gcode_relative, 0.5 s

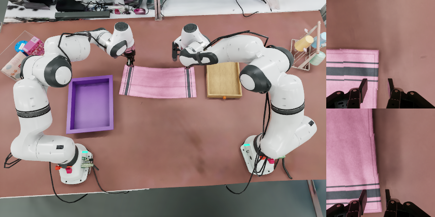R 555 -160 37, -2 -1 -100, 100 -6 -2, 36. L 593 197 37, -1 -1 -100, 99 -15 -1, 37. Camera -152 11 1258, 32 0 -95, -5 -100 -1

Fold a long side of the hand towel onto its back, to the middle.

T1 G91 G1 X0.0 Y0.5 Z-20.9 A0.3 B0.2 C-0.1 S32.9
T2 G91 G1 X-0.3 Y-0.1 Z-20.7 A0.0 B0.0 C0.0 S32.5
